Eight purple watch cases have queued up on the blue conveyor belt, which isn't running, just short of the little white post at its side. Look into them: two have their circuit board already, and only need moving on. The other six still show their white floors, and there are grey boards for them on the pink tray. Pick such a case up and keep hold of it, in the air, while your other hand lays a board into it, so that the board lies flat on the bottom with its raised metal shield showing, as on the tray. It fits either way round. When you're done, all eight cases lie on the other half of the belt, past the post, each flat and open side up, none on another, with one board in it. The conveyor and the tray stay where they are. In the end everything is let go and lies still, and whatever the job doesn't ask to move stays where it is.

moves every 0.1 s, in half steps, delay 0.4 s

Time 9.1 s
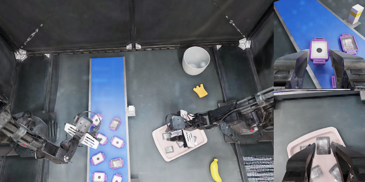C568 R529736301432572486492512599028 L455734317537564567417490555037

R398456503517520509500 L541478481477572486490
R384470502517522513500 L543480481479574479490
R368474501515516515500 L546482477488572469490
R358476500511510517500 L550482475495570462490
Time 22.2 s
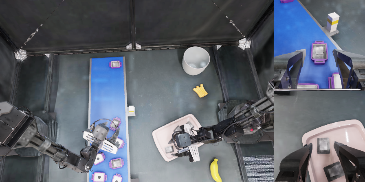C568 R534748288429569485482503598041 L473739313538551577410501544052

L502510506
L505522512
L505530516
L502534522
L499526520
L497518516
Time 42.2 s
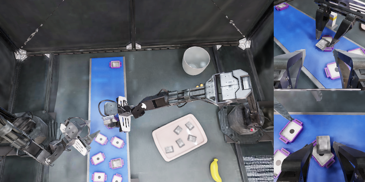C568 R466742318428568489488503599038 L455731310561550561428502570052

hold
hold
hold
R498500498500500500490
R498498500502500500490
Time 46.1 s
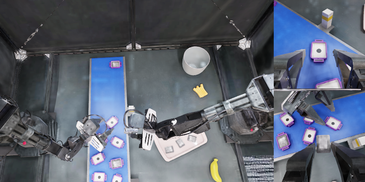C568 R491724303428568511518503598028 L468739315560552561428501570052

L503522508500500502500
L505532510
L507536515
L505528508
L500520504
L498512500
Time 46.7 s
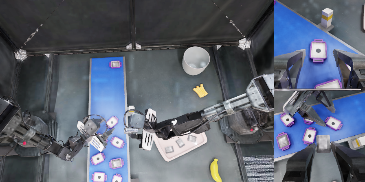C568 R491724303428568511518503598028 L469741315560552561428502570052

L500506500
L500504500
L498504500
L498506502502500502475
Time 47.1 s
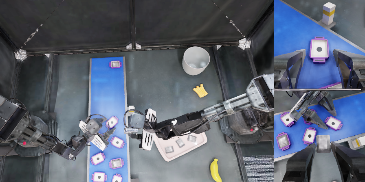C568 R491724303428568511518503598028 L470745316560552561428501570052

L498506502500500502475
L496504502500500502486
L494504502500500504492
L494504504500498502492
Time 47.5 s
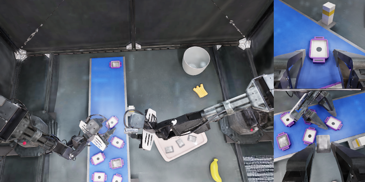C568 R491724303428568511518503598028 L470745316560552561429501570047

L494504504500498502492
L494504502
L496502502
L494498502500496506490
L494492502499492508490
L498474500500498502490
L500456498498504496490
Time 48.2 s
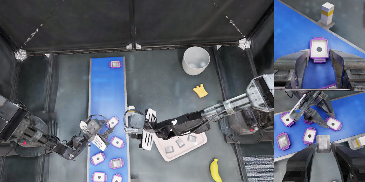C568 R491724303428568511518503598028 L470745316561551561429502570037

L504452496498508500490
L502458498498508506490
L502464500491516517490
L506460496484526523490
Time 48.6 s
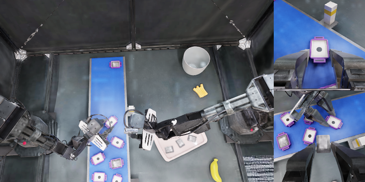C568 R491724303428568511518503598028 L469743317557554562427498569037

L511458493477540520490
L517458487471550514490
L519460485474558500490
L519466483475562490490
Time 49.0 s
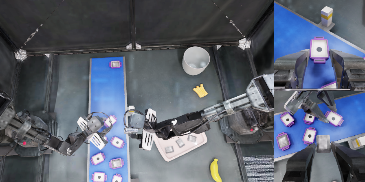C568 R491724303428568511518503598028 L468738316556563554436491577037

L519470479481564479490
L522470475486562469490
L520478467494556468490
L518482473500536472490
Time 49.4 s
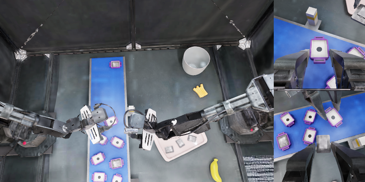C568 R491724303428568511518503598028 L470733315562573526463498593037

L524486474500530468490
L526492470502524472490
L530492472504520476490
L519492479501510486490
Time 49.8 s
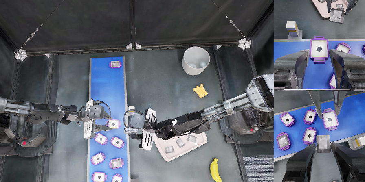C568 R491724303428568511518503598028 L473730311577563495503504600037

L509494487498506494490
L507494488
L505494490
L505494492
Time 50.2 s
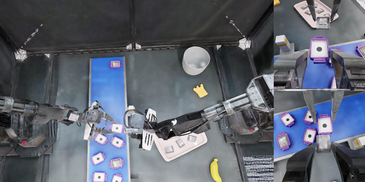C568 R491724303428568511518503598028 L477730307583554487516500599037

L505492492
L505494492
L504496494
L502496496
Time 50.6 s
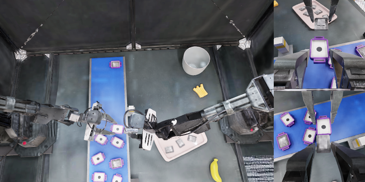C568 R491724303428568511518503598028 L477730307584553486517500599037

L502496498
L502496498
L502496500
L502496500
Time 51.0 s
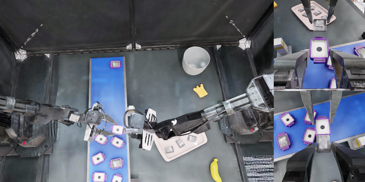C568 R491724303428568511518503598028 L477729306584552485518500598037

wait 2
R484504503502498498500
R465504508
R447508512
R438508520
R447516518
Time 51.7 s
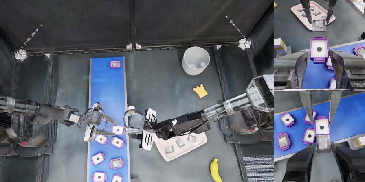C568 R491724303428568511517503598028 L477729305584552485518500598037

R457518517
R473512510
R483504509
R489500509
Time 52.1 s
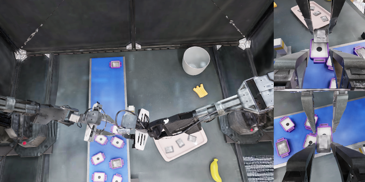C568 R483725303428569510516502599028 L477729305584552485518500598037

R491500509
R493502510
R493500510
R495500508
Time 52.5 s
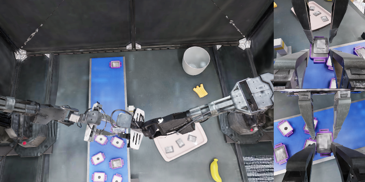C568 R480727304428569510517503599028 L477729306584552485518500598037

R497502508
R500502506
R500502504
R500502504
R500502504
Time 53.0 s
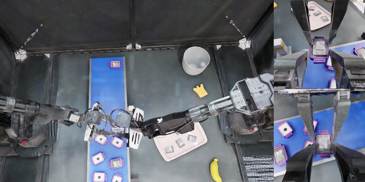C568 R479727304428569510517503599028 L477729306584552485518500598037

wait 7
R502502502500500500514
R502502502500500500506
hold
R502502496
R503502490
R503502490
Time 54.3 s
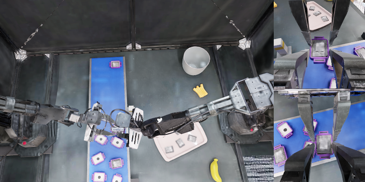C568 R479727305428568511517502599034 L477729306584552485518500598037

R503502490
R503502492
R502502494
R502502494
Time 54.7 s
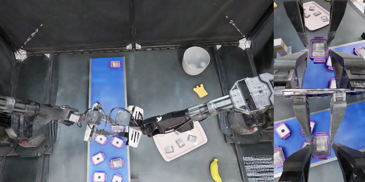C568 R479727306428568511518502598034 L477729306584552485518500598037

R502500494
R502500494
R502500494
hold
R500498496
hold
R527486492
R551476488498498498500
R592494474492484493507 L492502526500494498490
R619512468487472489507 L484504551502490496490
R623528468484466497505 L469508594506482494490
R617538468481466507500 L455512623508478495490
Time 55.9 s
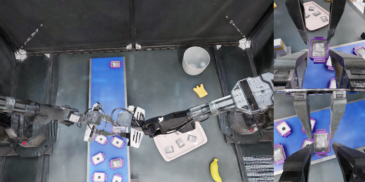C568 R482727305429569511517502599034 L477729305584552484518500598037

R612544470489474513500 L448512639506478494490
R592538472491480513500 L446516641504478496490
R571530483499490514500 L460518585502486500490
R578536479505496510500 L462518584500490502490
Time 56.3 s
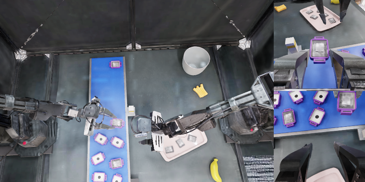C568 R503732298433574493497506600041 L476728315587548491512498599037

R594550480508502507500 L461516598500492502490
R585550482506506504500 L450514637498486502490
R561542490504506502500 L448512645496488502490
R526524504502508500500 L450512641496492504490
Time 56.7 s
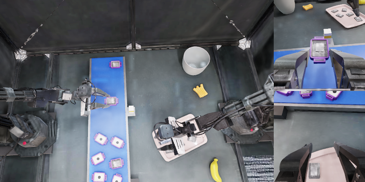C568 R520740292431569481480507598041 L469729337589545503500494600037

R507512511 L450512639496494506490
R497504508 L452512637496496506490
R495504508 L452514635496498506490
R493502508 L460524607496500506490
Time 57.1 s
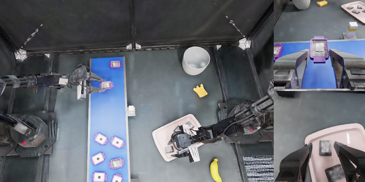C568 R534747287429568482479504598041 L462730359589545508494495600037

R493502508 L468536582497500508490
R494502506 L481546545497502508490
R496502504 L488550525498502506490
R496500504 L491550513
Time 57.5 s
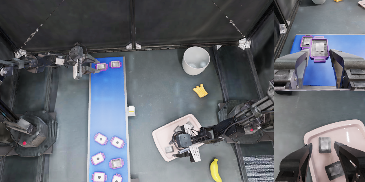C568 R535748288429569484481504598041 L454732383587548508492498600037

R496500504 L493548508
R496498502 L494528506
L493512508
L493502508500496500514
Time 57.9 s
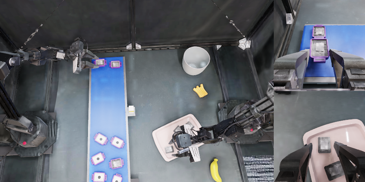C568 R535748288429569484481503598041 L452740391586551505494500600037

L493502508500496500510
L493500508500498502506
L493500508
L496500504
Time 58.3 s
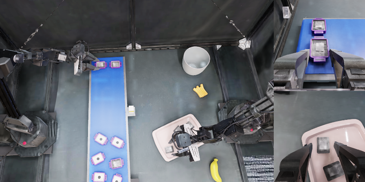C568 R535748289429569485481503598041 L452744391586551504495501600038

L496500502
hold
hold
hold
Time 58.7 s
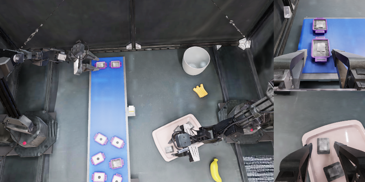C568 R534748288429569485481503598041 L451745391586551505494500600046

hold
L500480500
L500462500
L503446484504500496506
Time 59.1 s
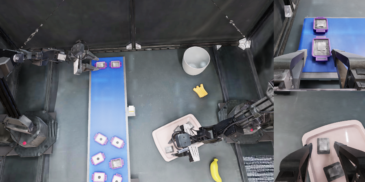C568 R534748288429569485481503598041 L451745392585552505494501600046

L504438468506500494506
L506456416504506494500
L513474371502512494500
L517490341504518494500
L520498327504522494500
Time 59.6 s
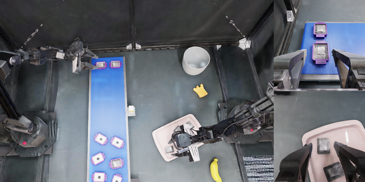C568 R534748288429569485481503598041 L451739391586551506493500600050

L518500325504522494500
L514502325502522494500
L512504324500526496500
L510506324500528498500
